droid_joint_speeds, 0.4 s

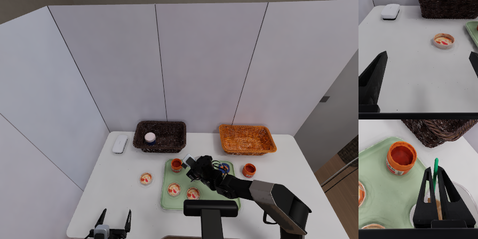R joints 53 111 -71 -13 -19 -18, 349 42 148, 74 48 -46, 66 -64 39, 7. L joints 1 1 -1 2 1 0, 127 332 118, 100 0 -9, 1 -100 1, 97. Camera -76 57 858, 70 4 -71, 4 -100 -2

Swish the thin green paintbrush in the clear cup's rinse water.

[-0.01, -0.02, 0.04, -0.05, 0.02, 0.02, 1.00, 0.00, 0.00, 0.00, 0.00, 0.00, 0.00, 0.00]
